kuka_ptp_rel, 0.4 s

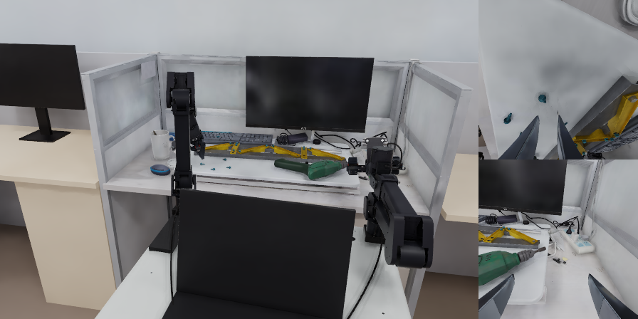R joints 6 2 2 -4 5 -6, 243 -293 111, 99 2 -11, 3 -99 11, 88. L joints 17 90 64 -51 16 -98, 318 348 43, 23 -21 -95, 90 42 13, 21. Camera -964 -97 593, 90 20 -39, 22 -98 1

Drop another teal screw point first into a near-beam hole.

L: PTP_REL {A1 0.45, A2 1.79, A3 1.50, A4 -2.41, A5 -0.66, A6 -7.91}
L: GRIP(22.4)
